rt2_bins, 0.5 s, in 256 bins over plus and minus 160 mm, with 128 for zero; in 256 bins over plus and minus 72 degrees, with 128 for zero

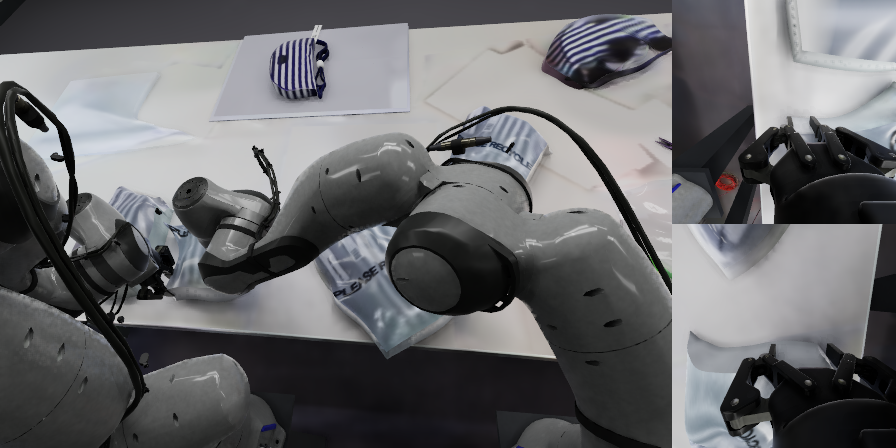R 341 339 35, 1 1 -100, -98 18 -1, 89. L 299 548 36, -2 0 -100, 100 0 -2, 37. Camera -6 -7 838, 51 16 -84, 9 -99 -13

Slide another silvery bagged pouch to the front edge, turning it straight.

0 128 122 128 127 128 128 1 128 134 127 128 128 128 149
